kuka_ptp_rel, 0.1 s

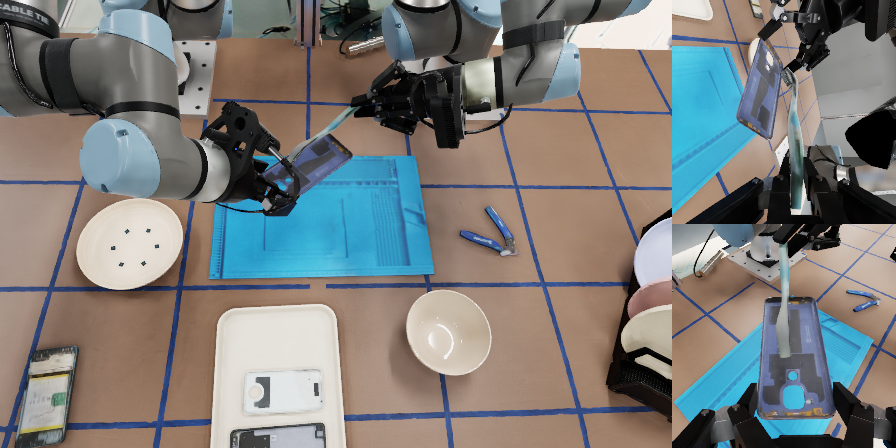R joints 96 -74 94 -85 -58 -132, 451 -51 212, -41 50 -76, 76 65 1, 76. L joints -76 -79 -126 -107 32 58, 330 81 267, -15 -90 -40, -25 -36 90, 16. Camera 853 -12 814, -48 7 -88, 4 100 7

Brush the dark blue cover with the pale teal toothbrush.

R: GRIP(36.0)
L: PTP_REL {A1 0.07, A2 0.08, A3 -0.05, A4 -0.05, A5 -0.05, A6 0.11}
L: GRIP(0.1)
